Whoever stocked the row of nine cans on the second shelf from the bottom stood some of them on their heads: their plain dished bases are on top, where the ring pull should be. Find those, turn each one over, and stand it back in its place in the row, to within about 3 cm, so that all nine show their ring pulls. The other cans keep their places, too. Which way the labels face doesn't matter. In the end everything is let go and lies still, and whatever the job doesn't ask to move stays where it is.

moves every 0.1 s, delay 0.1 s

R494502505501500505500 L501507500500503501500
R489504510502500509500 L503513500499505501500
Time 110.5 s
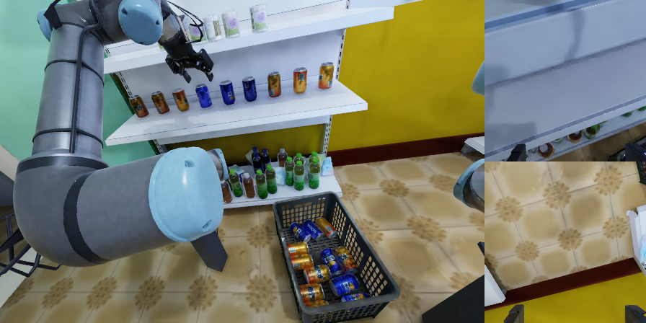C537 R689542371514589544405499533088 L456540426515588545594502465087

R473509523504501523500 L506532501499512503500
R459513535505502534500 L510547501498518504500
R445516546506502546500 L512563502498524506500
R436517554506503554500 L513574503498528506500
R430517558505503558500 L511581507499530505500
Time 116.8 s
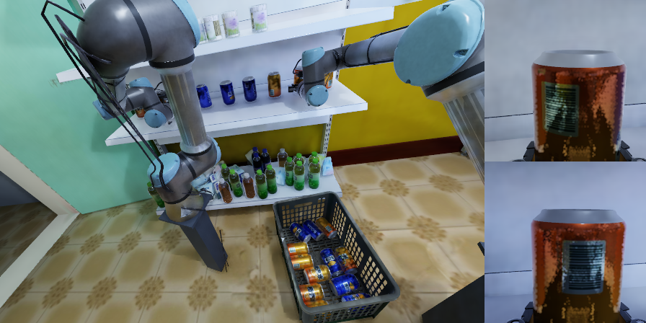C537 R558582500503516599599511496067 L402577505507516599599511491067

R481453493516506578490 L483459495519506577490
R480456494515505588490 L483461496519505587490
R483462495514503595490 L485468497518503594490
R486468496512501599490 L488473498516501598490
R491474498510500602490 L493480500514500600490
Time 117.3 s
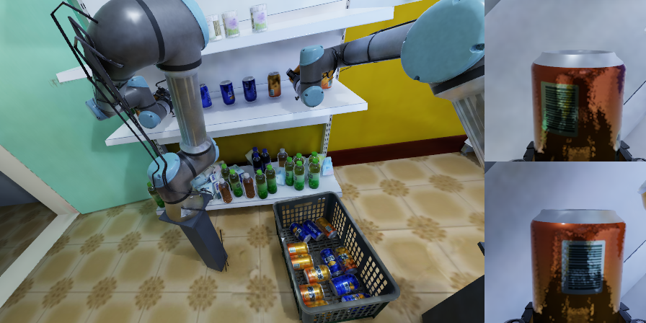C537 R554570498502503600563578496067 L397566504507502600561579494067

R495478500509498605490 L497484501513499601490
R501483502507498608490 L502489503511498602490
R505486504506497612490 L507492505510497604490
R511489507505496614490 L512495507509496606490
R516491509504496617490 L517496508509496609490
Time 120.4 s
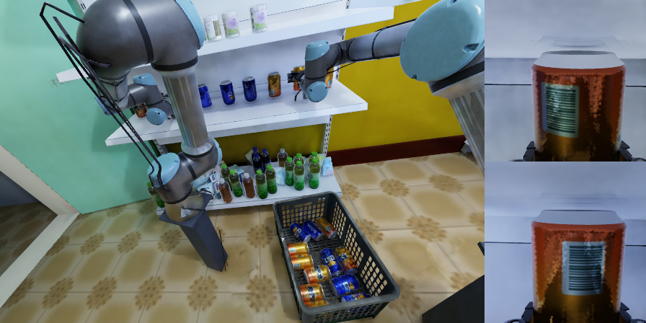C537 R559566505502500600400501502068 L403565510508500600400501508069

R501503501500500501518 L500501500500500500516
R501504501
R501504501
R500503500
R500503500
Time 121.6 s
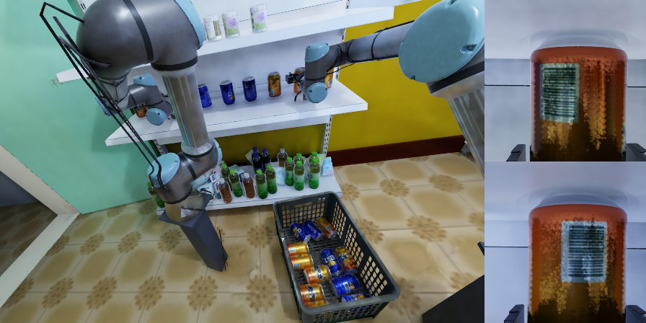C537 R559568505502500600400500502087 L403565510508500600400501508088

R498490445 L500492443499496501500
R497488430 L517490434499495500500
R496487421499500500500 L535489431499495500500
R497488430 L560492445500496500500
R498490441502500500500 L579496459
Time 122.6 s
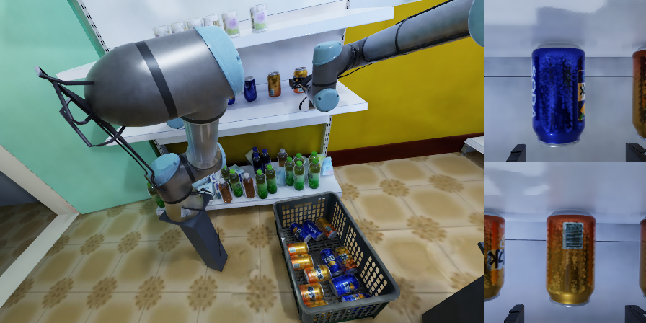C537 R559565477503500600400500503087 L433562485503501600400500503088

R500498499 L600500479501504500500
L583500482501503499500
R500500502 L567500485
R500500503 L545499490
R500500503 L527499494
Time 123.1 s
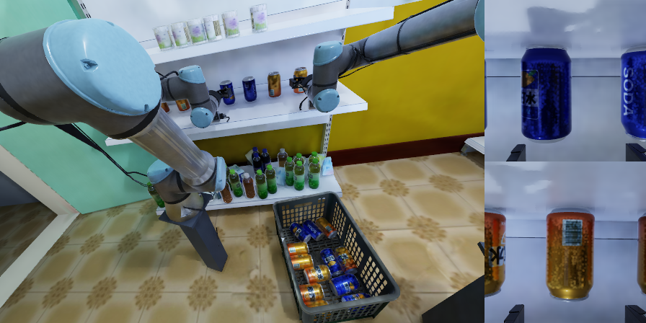C537 R558564476503500600400500503087 L460563480507500600400500507088

R500500502 L514499497
R500502502 L507499498
R501502501 L503499499
R501502500 L502499500
hold
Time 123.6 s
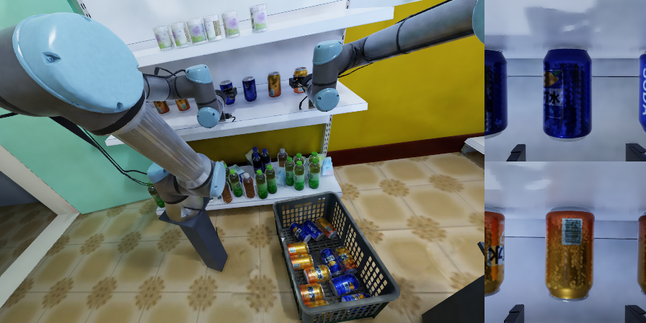C537 R558564477503500600400500503087 L465563478507500600400500507088

hold
hold
hold
hold
hold
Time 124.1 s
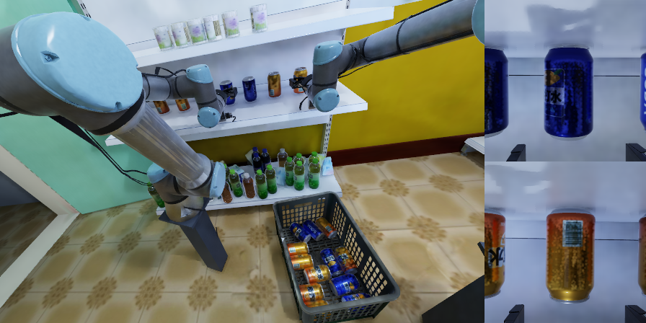C537 R559564477503500600400500503087 L465562479507500600400501507088

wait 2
R499498500
L501501508
L502503516
L504505533
L506507548
L507508556
L507509560
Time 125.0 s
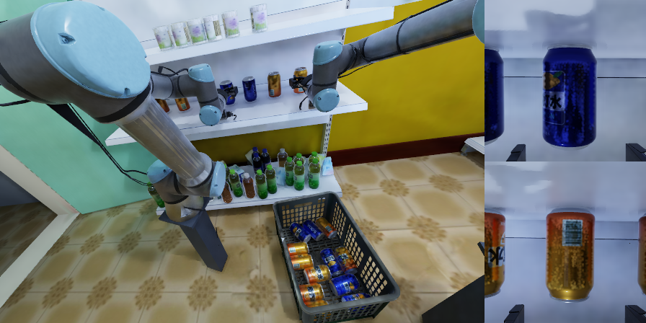C537 R558564477503500600400500503087 L466563485507500600400501507088

L506508552
L504507543
L503505530500500501464
L502503520500500501464
L501501512500500501464
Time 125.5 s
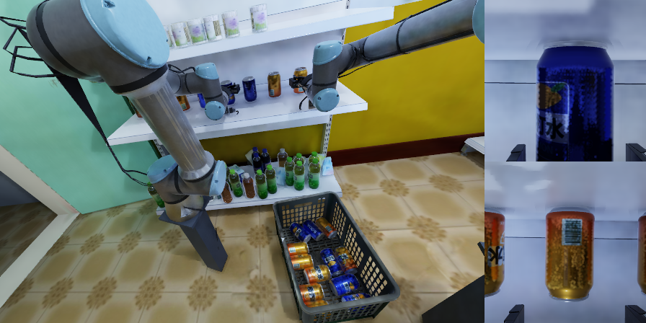C537 R558564477503500600400500503087 L467566500507500600400500507088

L501500507
L500500504500500500477
L500500502500500500486
L500500501500500500486
L500500500500500500486
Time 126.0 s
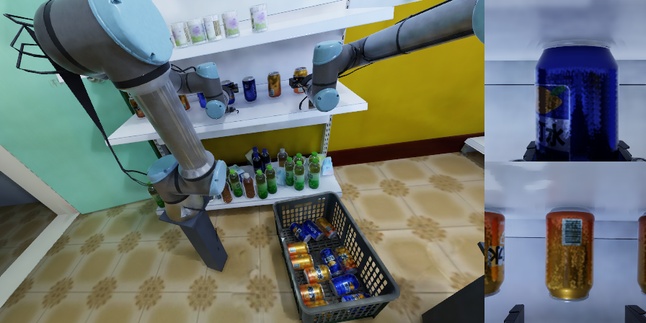C537 R558564477503500600400500503087 L467566502507500600400500507067

L499496498501500497490
L498492495502500494490
L495489492502501483490
L491486489502501472490
L486488489500501453490
L481491490498502437490
L479495492496503422490
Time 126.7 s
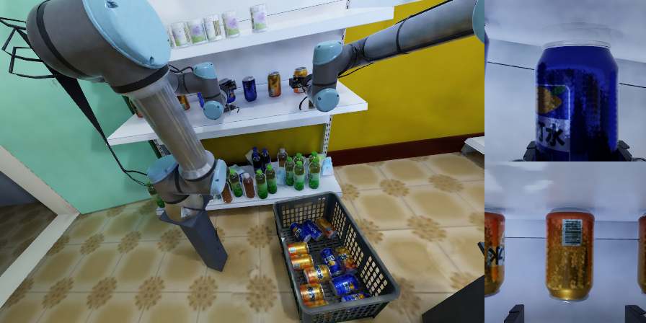C537 R558564477503500600400500503087 L465563500508497600403522508067

L478499494494503412490
L481503497493503406490
L483506499491503401490
L489511501489502397490
L493514503488502393490
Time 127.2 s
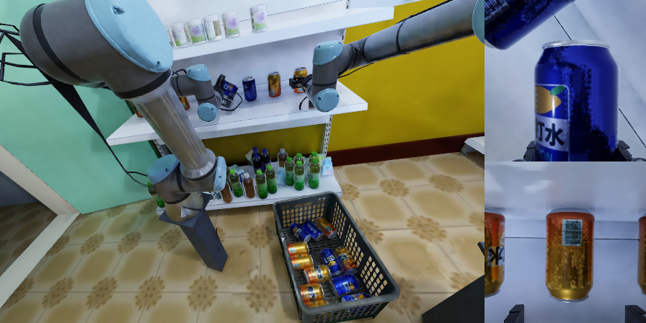C537 R558564477503500600400500503087 L460563499507496600451587507067

L500520505486501389490
L505525506484500385490
L512531507482497382490
L518535508480495379490
L522539508479493383490
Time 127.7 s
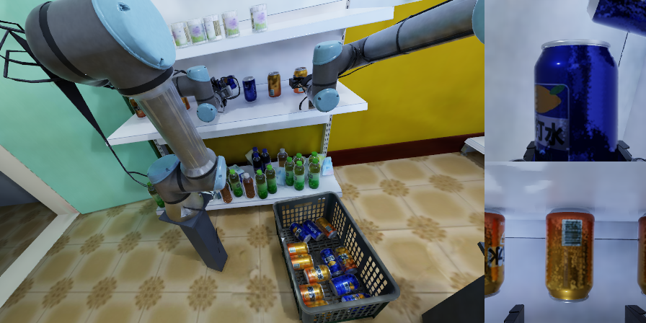C537 R558564477503500600400500503087 L459567500507501600535593496067

L524541508479491386490
L523541508480490400490
L521540507481490414490
L517533505485492433490
L513525504489494453490
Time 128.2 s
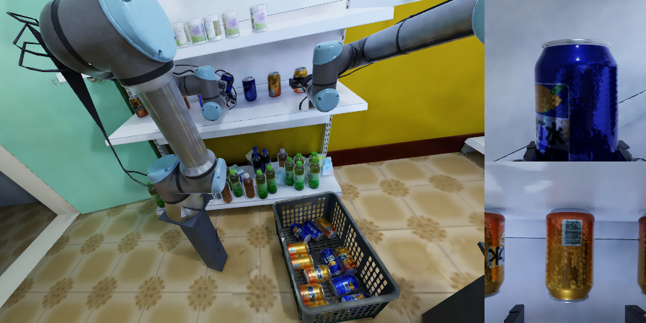C537 R558564477503500600400500503087 L464576502507512599594533489067

L508515502493496471490
L505508501497497485490
L502504500498498493490
L501502500499499497490
hold
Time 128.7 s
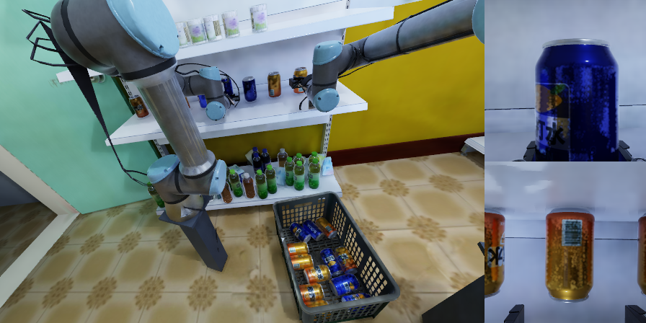C537 R558564477503500600400500503087 L466580502507517598600501492067

hold
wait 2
L500501501
L500504503498500500490
L500506505
L500507506497500500490
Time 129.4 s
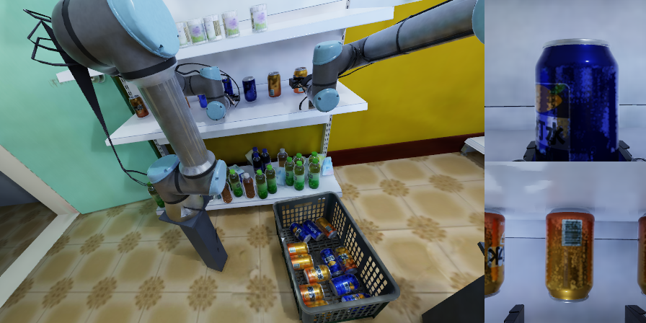C537 R558564477503500600400500503087 L467581503507518598600500493067

L500506505
L500505504
L500503503499500500521
L500502502499500500521
L500501501500500500521
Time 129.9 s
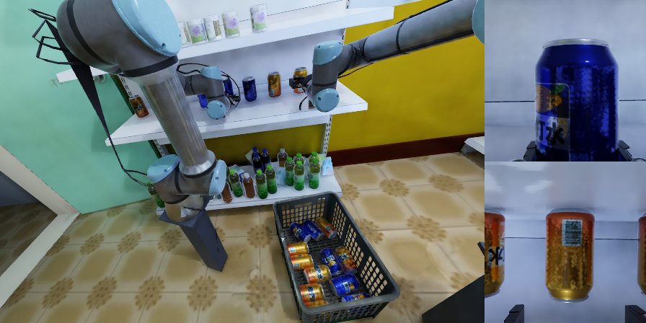C537 R558564477503500600400500503087 L467583504507520598600499493067

L500501501500500500521
L500501500500500500517
hold
hold
hold
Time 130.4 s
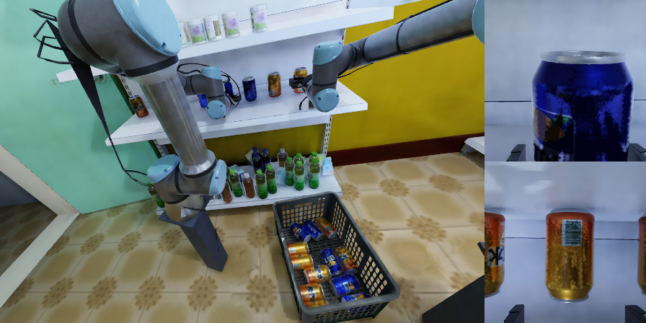C537 R558564477503500600400500503087 L467583504507520598600499493088

L499499493500501501500
L499498485
L501492466499504501500
L504488449499506501500
L524486442501511500500
L544486440502515500500
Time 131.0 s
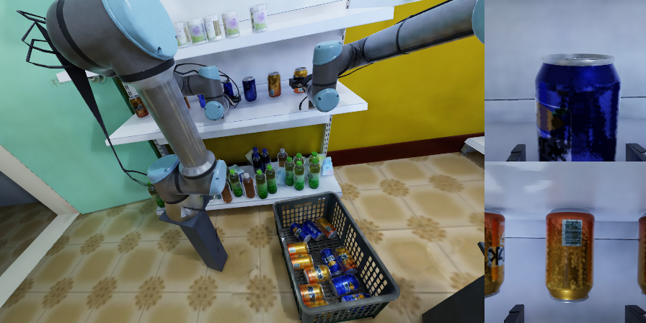C537 R558564477503500600400500503087 L467581498510520597600500490088

L560488445503518499500
L571489450504520499500
L563491461503518499500
L553492470503515500500
L535495480502510500500
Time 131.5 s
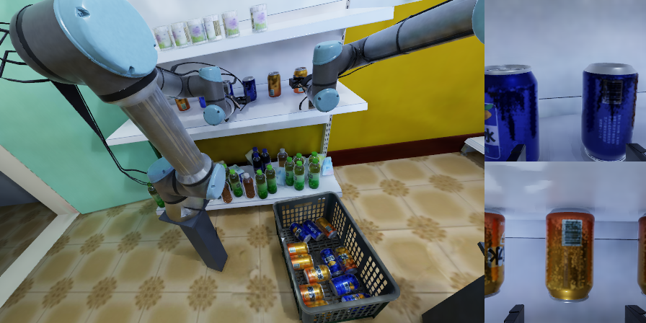C537 R558564477503500600400500503087 L483578482526517595596500473088

L522497488501506500500
L512498493501503500500
L506498496
L503499498
hold
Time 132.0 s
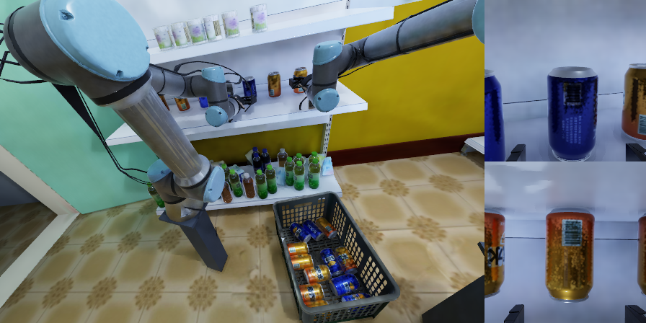C537 R558564477503500600400500503087 L490577478533516593594500467088

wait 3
L502502508
L505505516499500500500
L511510532497500501500
L516514546497500501500
L519516554496500501500
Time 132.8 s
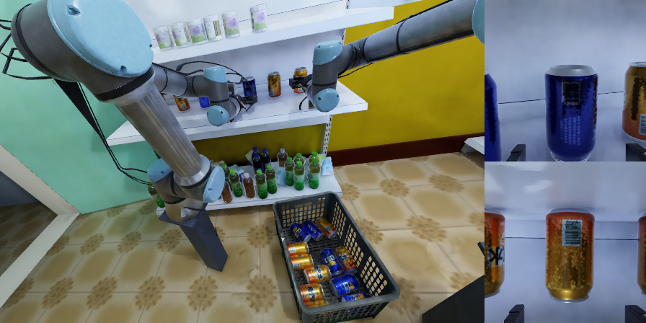C537 R558564477503500600400500503087 L492578481533517593594500467088

L521517558497500501500
L518514550
L515511542
L510507529499500500464
L506504520500500500464
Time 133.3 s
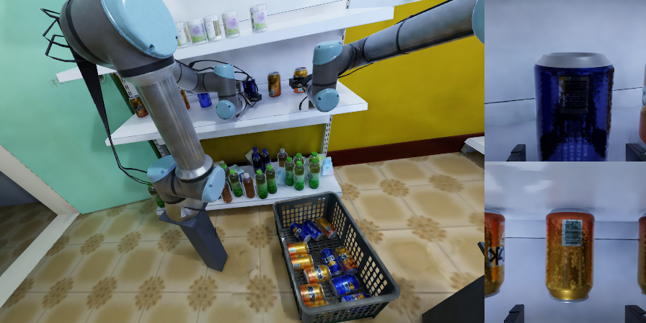C537 R558564477503500600400500503087 L497583496533520592594500467088

L503502512500500500464
L502501507
L501500504500500500477
L500500503500500500486
L500500502500500500486
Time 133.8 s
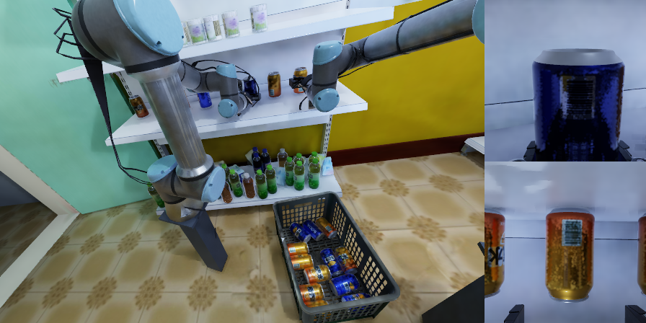C537 R558564477503500600400500503087 L498583500533520592594500467067

L500500501500500500486
L499493499502500502490
L499486497505501504490
L496475495512502513490
L494465494518504522490
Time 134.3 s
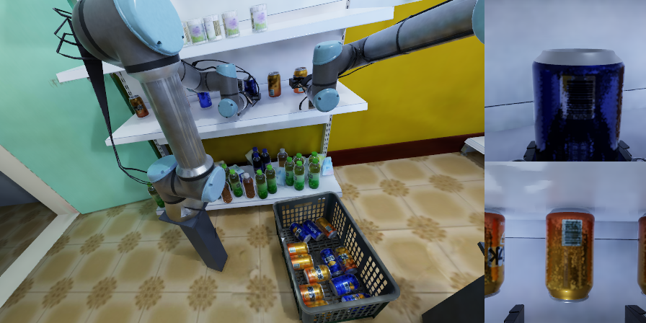C537 R558564477503500600400500503087 L498582500533519593594503466067

L489460495527506539490
L486456496533507554490
L484458497538506569490
L483460498541505579490
L485466499542503586490
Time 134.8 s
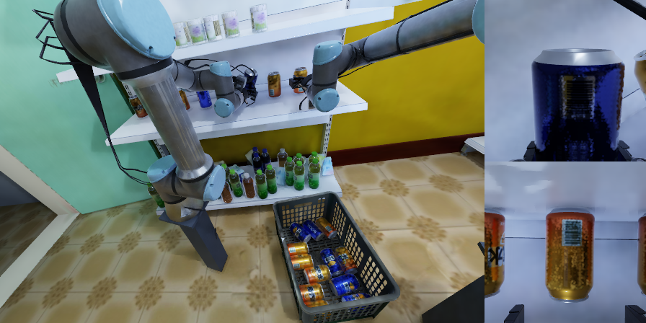C537 R558564477503500600400500503087 L495571499533508594581550468067

L487472499542501591490
L492477499541500595490
L495482499541499599490
L501486500541498604490
L506489500541497608490
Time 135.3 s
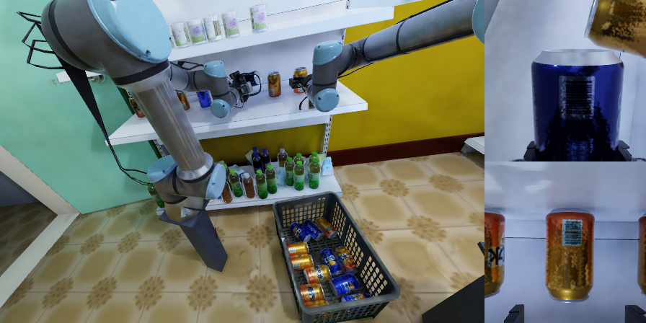C537 R558564477503500600400500503087 L492564499533498594516599496067

L511492501541496611490
L516494501541496614490
L519496502540496612490
L522499503538496609490
L521501503533497596490
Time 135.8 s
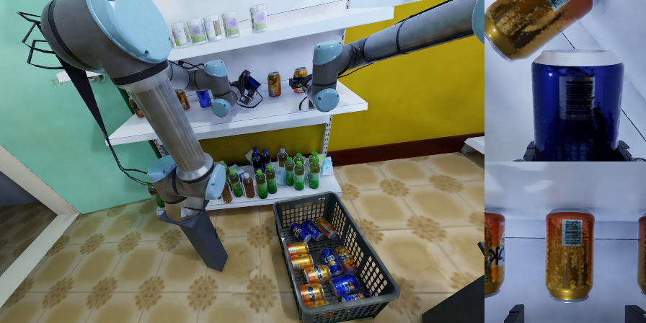C537 R558564477503500600400500503087 L494563499533497594439575524067

L519503503528497583490
L515503503521498564490
L511503502515499545490
L507501501509499527490
L504500500505500514490
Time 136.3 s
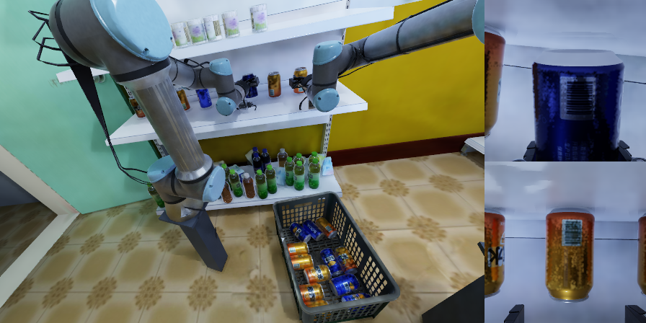C537 R558564477503500600400500503087 L498563500533497594406509533067

L502500500502500506490
hold
hold
hold
hold
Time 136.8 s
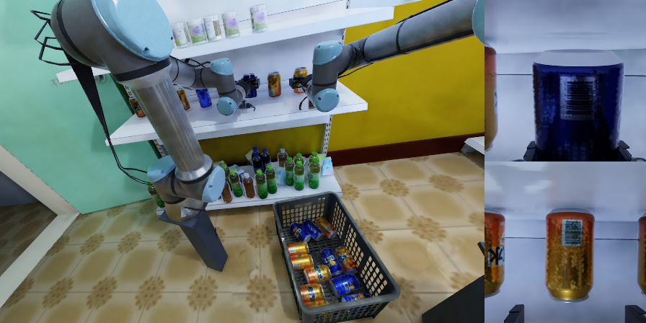C537 R558564477503500600400500503087 L499563500533498594406500533067

L500502501499500500490
L500504503
L501507505498500501490
L501508507
L500508506
L500506506
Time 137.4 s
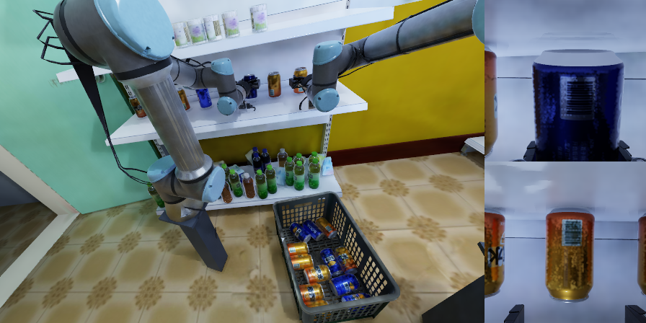C537 R558564477503500600400500503087 L499565501533499594406500533067

L500505504499500501521
L500503503499500501521
L499502502500500500521
L499501501500500500521
L499501501500500500517
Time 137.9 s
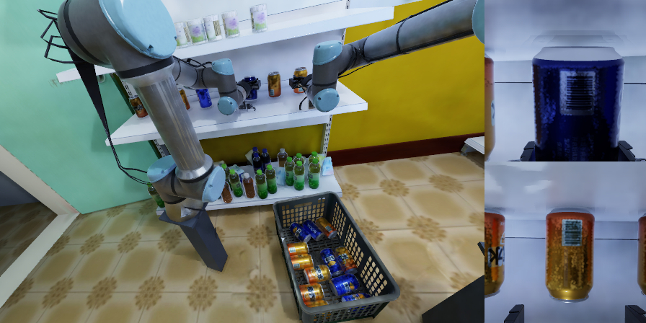C537 R558564477503500600400500503087 L499566502533500594406499533079

hold
hold
hold
hold
L497500493
L495498486499499500500
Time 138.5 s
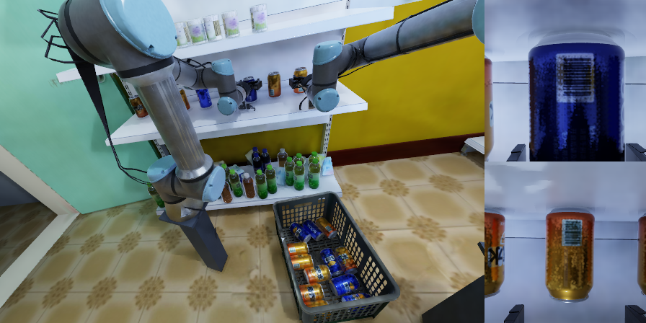C537 R558564477503500600400500503087 L499566502533500594406499533087

L489494467
L483491450
L478489435
L475488427
L478492435
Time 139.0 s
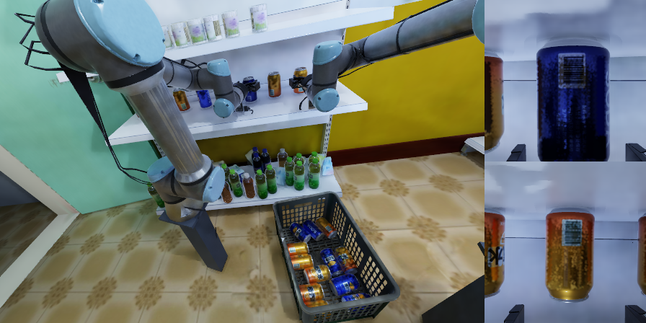C537 R558564477503500600400500503087 L495564492533501594406499533087

L482496446
L488499464
L493500478
L496500488
L498500494
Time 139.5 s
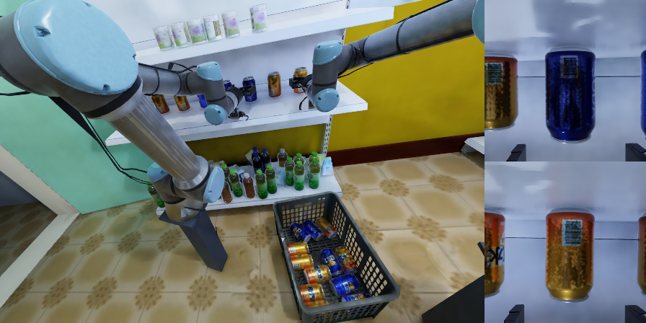C537 R558564477503500600400500503087 L490563477533501595405499533087

L499500497
hold
hold
L501499502
L501499502
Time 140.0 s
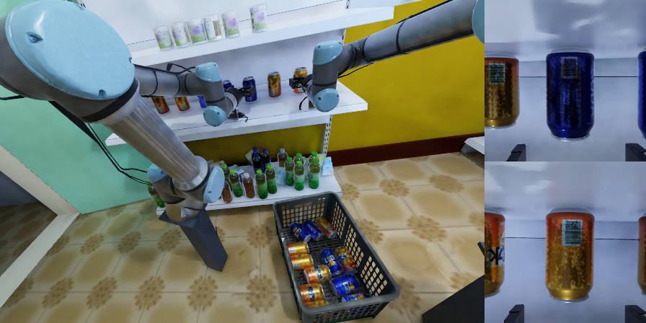C537 R558564477503500600400500503087 L490563476533501595405500533087

L501499502
L501499502
hold
hold
hold
hold
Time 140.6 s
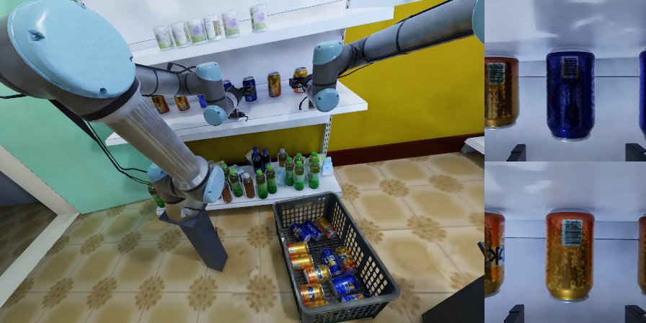C537 R558564477503500600400500503087 L490563476533501595405500533087

hold
hold
hold
hold
hold
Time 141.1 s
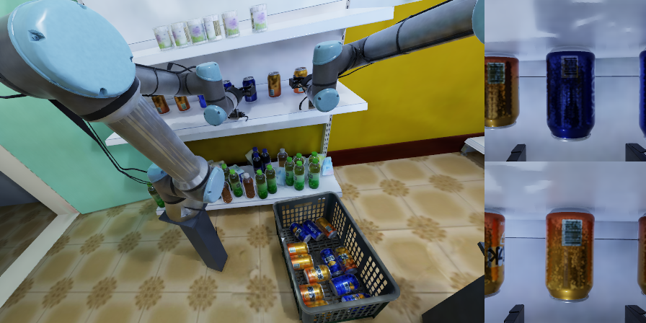C537 R558564477503500600400500503087 L490563476533501595405500533087

hold
hold
hold
hold
hold
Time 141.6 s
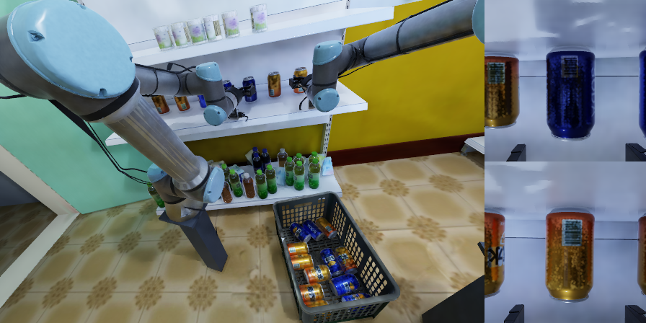C537 R558564477503500600400500503087 L490563476533501595405500533087

done
